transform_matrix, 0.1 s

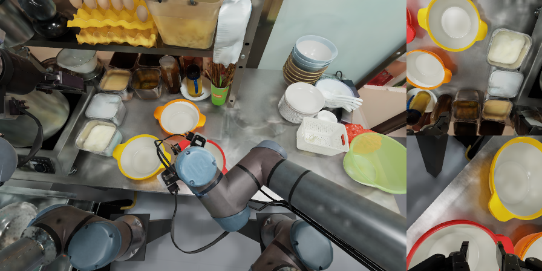R 250 73 175, 30 19 -93, 77 53 36, 40. L 380 362 426, 48 -1 -88, 0 100 -1, 87. Camera 74 3 769, 44 -1 -90, -1 -100 0
right matrix: -0.563 0.770 0.300 0.250 0.826 0.528 0.194 0.073 -0.009 0.357 -0.934 0.175; gripper: 0.040
left matrix: -0.876 -0.002 0.483 0.380 -0.007 1.000 -0.008 0.362 -0.483 -0.010 -0.876 0.426; gripper: 0.087

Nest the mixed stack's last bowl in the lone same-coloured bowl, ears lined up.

right matrix: -0.592 0.771 0.237 0.284 0.806 0.566 0.171 -0.034 -0.003 0.292 -0.956 0.200
